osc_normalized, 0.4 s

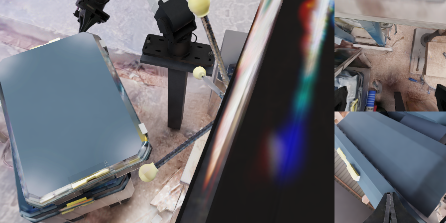R -57 -561 437, 93 -19 -32, -9 72 -68, 0. L 278 273 782, 47 1 -88, -2 -100 -2, 90. Camera 516 -141 1128, -45 -11 -89, -23 97 0

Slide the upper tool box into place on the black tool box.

[-0.113, -0.100, 0.139, -0.141, 0.164, -0.007, 1.00, 0.000, 0.000, 0.000, 0.000, 0.000, 0.000, -1.00]
